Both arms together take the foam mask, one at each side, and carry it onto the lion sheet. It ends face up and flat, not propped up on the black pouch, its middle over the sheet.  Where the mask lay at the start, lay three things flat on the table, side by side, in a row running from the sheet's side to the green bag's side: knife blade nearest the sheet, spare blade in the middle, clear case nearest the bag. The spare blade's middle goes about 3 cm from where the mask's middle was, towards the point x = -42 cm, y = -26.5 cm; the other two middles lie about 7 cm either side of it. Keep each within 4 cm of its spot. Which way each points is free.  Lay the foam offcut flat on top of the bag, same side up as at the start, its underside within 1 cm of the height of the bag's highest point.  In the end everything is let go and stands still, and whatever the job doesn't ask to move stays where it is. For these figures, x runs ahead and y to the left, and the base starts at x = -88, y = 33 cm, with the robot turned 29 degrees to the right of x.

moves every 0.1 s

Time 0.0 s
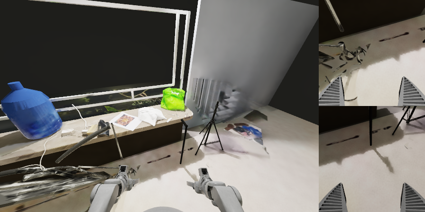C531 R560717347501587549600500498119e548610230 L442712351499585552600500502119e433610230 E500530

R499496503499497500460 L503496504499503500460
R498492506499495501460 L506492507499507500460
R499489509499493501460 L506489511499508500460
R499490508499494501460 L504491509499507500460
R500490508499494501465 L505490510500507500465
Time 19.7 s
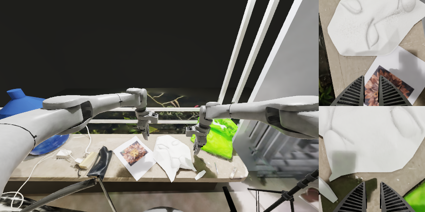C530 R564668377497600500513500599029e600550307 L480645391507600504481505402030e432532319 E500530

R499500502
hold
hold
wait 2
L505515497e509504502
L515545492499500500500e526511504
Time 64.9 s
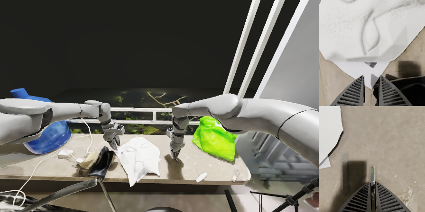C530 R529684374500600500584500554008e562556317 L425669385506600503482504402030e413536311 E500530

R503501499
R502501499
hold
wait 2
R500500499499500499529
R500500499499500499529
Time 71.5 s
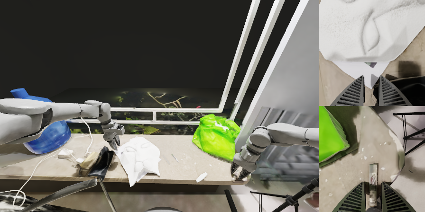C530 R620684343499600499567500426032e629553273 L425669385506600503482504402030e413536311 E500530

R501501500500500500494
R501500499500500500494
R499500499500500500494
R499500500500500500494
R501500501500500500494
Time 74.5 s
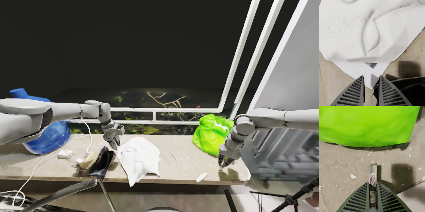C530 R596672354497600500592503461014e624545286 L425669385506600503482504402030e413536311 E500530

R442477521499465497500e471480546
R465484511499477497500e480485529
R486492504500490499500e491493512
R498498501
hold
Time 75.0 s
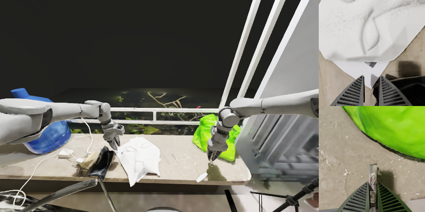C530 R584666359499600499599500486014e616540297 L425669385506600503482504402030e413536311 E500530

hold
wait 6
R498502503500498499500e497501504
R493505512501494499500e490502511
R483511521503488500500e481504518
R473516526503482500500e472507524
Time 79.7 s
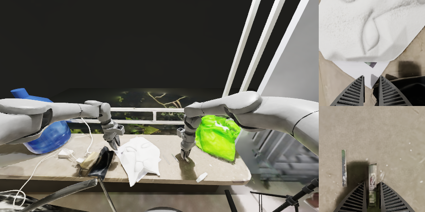C530 R547683375501600499584500554035e575554317 L425669385506600503482504402030e413536311 E500530

R500494500500500500517
R500488499
R500484500
R501484500
R501484500
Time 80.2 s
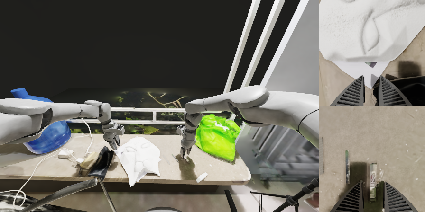C530 R547678375501600499584500555043e577550317 L425669385506600503482504402030e413536311 E500530

R501490500
R501496500
hold
hold
hold
hold
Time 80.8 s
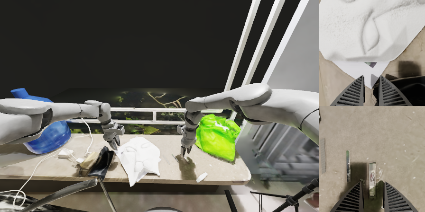C530 R547676375501600499584500554043e578549317 L425669385506600503482504402030e413536311 E500530

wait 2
R500501502501500501500e503500500
R501502510503499502500e506501499
R501503522506498503500e507502498
R500505530508497505500e509504497
R499506535510496507500e512506496
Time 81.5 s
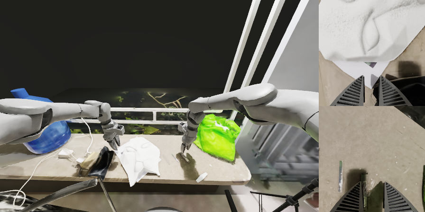C530 R548676385496600509582498557043e582549316 L425669385506600503482504402030e413536311 E500530

R499505539511494508500e515507495
R498502541512491509500e516508494
R496498540513488509500e518508492
R494495534513485509500e521509490
R492494524512483509500e522509489
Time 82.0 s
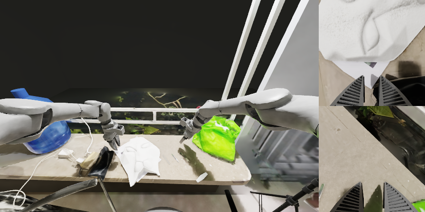C530 R546673406477593528568494573043e591552313 L425669385506600503482504402030e413536311 E500530

R492494512511480509500e523509488
R491493499509476508500e523508486
R492495484507473506500e522508486
R495498469505472505500e522508485
R499502455503471504500e522508483
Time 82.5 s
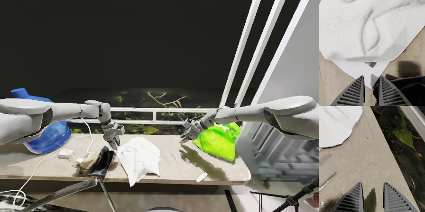C530 R543669400455586525528487595043e602555306 L425669385506600503482504402030e413536311 E500530

R506505444501470502500e521507483
R513509434499470500500e520506483
R520511429497471498500e518505483
R526513426496472497500e517505484
R530513428495475497500e515504485
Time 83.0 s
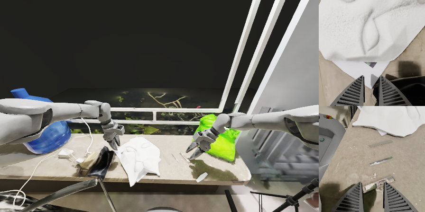C530 R552673367452588496475490596043e610557298 L425669385506600503482504402030e413536311 E500530

R533512433495477497500e513504486
R533510441495480497500e511503488
R529508451495484497500e508503490
R523506463496488497500e506502492
R513504476497493499500e504501495
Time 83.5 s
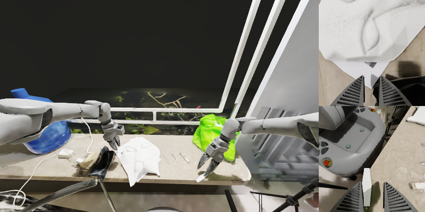C530 R566676344461589478449499586043e615558293 L425669385506600503482504402030e413536311 E500530

R505503487498497500500e502501497
R503503493
R501503495
R501503495
R501503495
R501502496
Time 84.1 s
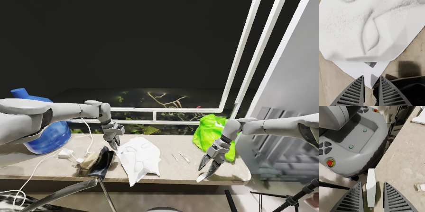C530 R567677342461589476447500585043e615558293 L425669385506600503482504402030e413536311 E500530

R500502497
R500501498
hold
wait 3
R501507500e499503500
R503518500500502500500e495511501
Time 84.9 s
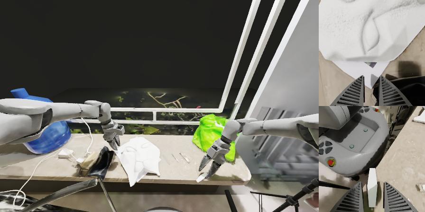C530 R568679342461589476447500585043e614559293 L425669385506600503482504402030e413536311 E500530

R502521499e494513500
R500512498e496508500
R497503500
R497500502
R497500502
R498500502
R498500502
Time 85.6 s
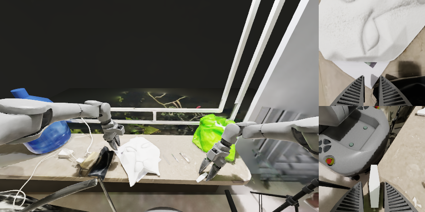C530 R568683341461589476448500586043e613562293 L425669385506600503482504402030e413536311 E500530

R498500501
hold
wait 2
R500500500500500500495
R500500500500500500495
R500501501500500500494
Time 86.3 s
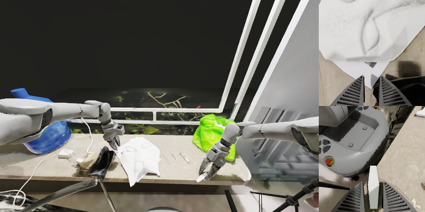C530 R568683341461589477448500586038e613562293 L425669385506600503482504402030e413536311 E500530

R501501501500500500494
R500500500500500500494
R500500500500500500494
R501500501500500499494
R502501501500500499494
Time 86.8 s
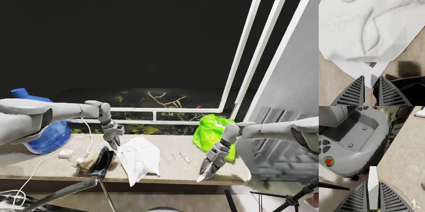C530 R568683341461589477448500586025e613562293 L425669385506600503482504402030e413536311 E500530

R502500501500500500494
R502501500500500500494
R499501498500500500494
R499501498500500500494
R502501500500500499494
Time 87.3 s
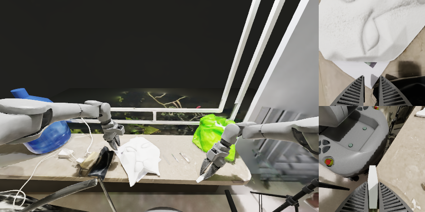C530 R568683341461589477448500586020e613562293 L425669385506600503482504402030e413536311 E500530

R502500501500500499507
hold
R500495500
R500491500
R501488501
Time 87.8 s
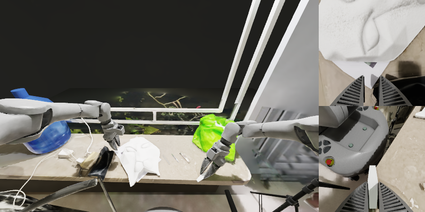C530 R568680341461589477448500586020e614560293 L425669385506600503482504402030e413536311 E500530

R501487500
R501487500
R501487501
R501492501
R500497501
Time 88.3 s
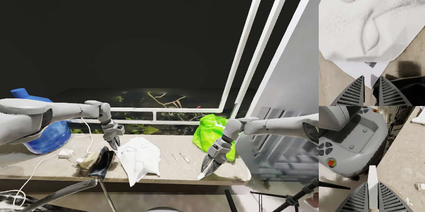C530 R568675341461589477448500586020e617557292 L425669385506600503482504402030e413536311 E500530

hold
hold
R501497505500502500500e501498500
R502490520502508500500e503492500
R506479541504515500500e506483501
R512466559507522499500e508474500
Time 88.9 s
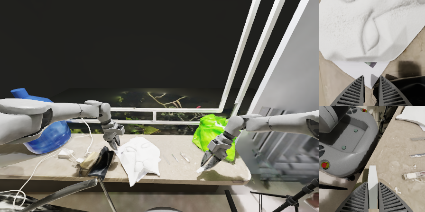C530 R570670351459590486462497592020e618552292 L425669385506600503482504402030e413536311 E500530

R521455573508529499500e511467498
R529446577508534500500e512463496
R540439576508536499500e512460493
R548435568506538500500e512460489
R553435554504539502500e512462485
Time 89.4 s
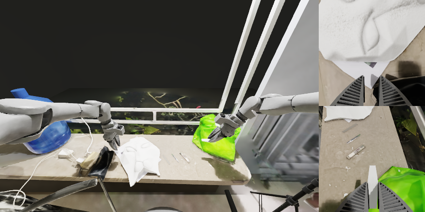C530 R589644384462590520525489596020e624534288 L425669385506600503482504402030e413536311 E500530

R555440537503538502500e512465481
R552446522501536503500e511469479
R544454508498532505500e509474480
R535464497497527505500e507479481
R525473491497522505500e506484482
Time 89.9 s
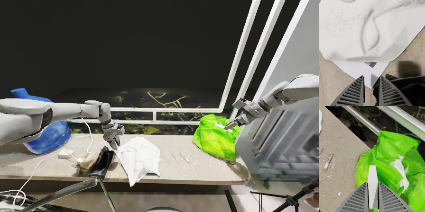C530 R612625388473589536574496567020e628521278 L425669385506600503482504402030e413536311 E500530

R515479491497516504500e505489486
R508486495499509503500e502494492
R503495498500503501500e501497497
R500498501
R498499502
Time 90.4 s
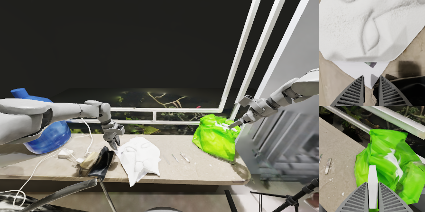C530 R615620386474589537581499558020e629519275 L425669385506600503482504402030e413536311 E500530

R499499502
R499499501
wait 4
R503499507501503500500e499501503
R513498522502510500500e497504509
R527501534503519499500e494509516
R537508536502525499500e493513520
R539515528499528500500e491517522
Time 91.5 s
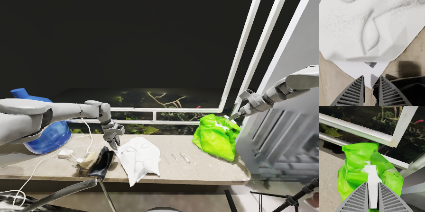C530 R625616403487586549595497531020e627522281 L425669385506600503482504402030e413536311 E500530

R537523516497528500500e490520522
R530530502494524501500e491520519
R520529494493519501500e492518515
R512522492495512500500e495512509
R505515492497504500500e499506503
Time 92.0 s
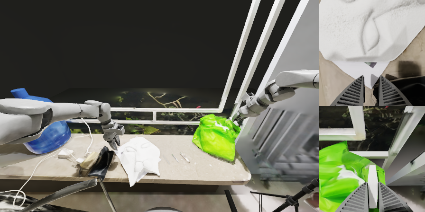C530 R635624405501589546600500498020e624528288 L425669385506600503482504402030e413536311 E500530

R502507497
R502504499
R501503499
R501503499
R501503499
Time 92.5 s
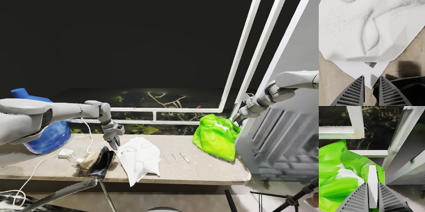C530 R636625405501589546600500498020e623529289 L425669385506600503482504402030e413536311 E500530

R501502499
hold
hold
R500507500e500503501
R500517500e499507501
R500519501e499508501
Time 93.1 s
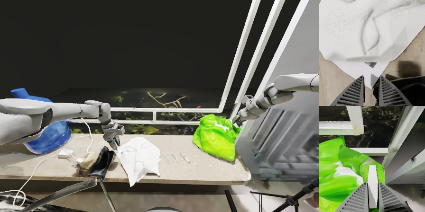C530 R636629405502589545600499498020e623530289 L425669385506600503482504402030e413536311 E500530

R499511501e500505501
R499504500
hold
R499500502
R500499503
R500499502
R499500502
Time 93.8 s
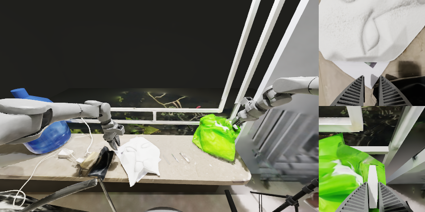C530 R636631405501589545600500498020e623531289 L425669385506600503482504402030e413536311 E500530

hold
hold
hold
R500500500500500500531
R500500500500500500531
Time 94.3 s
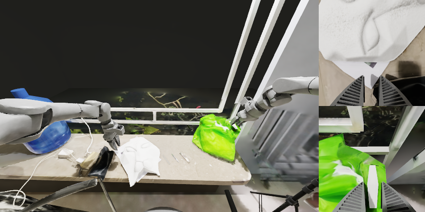C530 R636631405501589545600500498040e623531289 L425669385506600503482504402030e413536311 E500530

R500500500500500500517
hold
R500494499
R500488498
R501484497
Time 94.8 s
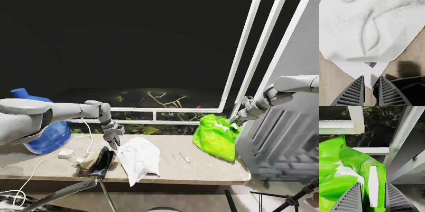C530 R635629404501589546600500498049e624530288 L425669385506600503482504402030e413536311 E500530

R502488497
R502489494
R502489491
R502488489
R503489489
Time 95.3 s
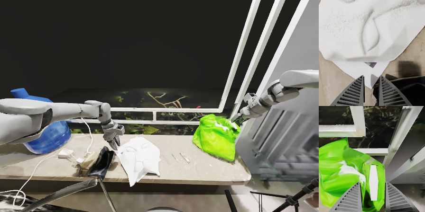C530 R635623402501589546600500498049e626528285 L425669385506600503482504402030e413536311 E500530

R502488489
R502488488
R502488488
R503491491
R503496495
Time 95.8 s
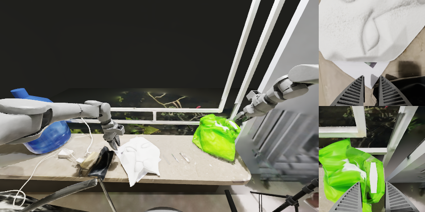C530 R635617398501589546600500498049e628526280 L425669385506600503482504402030e413536311 E500530

R503500497
R502501497
R502501497
R502501497
R502501497
R502501498
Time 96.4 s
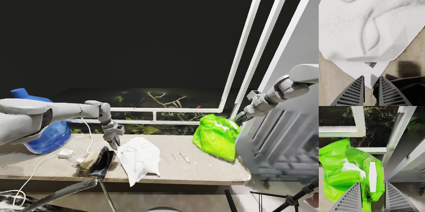C530 R636617397501589546600500498049e628526280 L425669385506600503482504402030e413536311 E500530

hold
hold
hold
hold
hold
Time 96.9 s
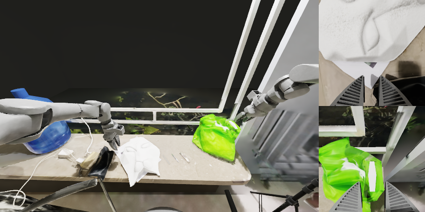C530 R636617397501589545600500498049e628526280 L425669385506600503482504402030e413536311 E500530

hold
hold
hold
hold
hold
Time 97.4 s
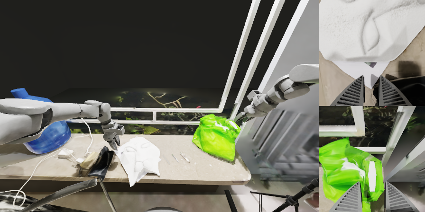C530 R636617397501589545600500498049e628526280 L425669385506600503482504402030e413536311 E500530

hold
hold
hold
hold
hold
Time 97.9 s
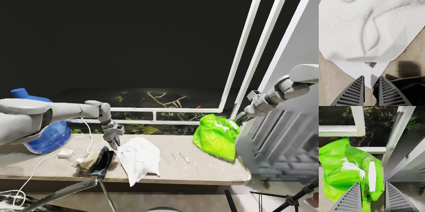C530 R636617397501589545600500498049e628526280 L425669385506600503482504402030e413536311 E500530

done
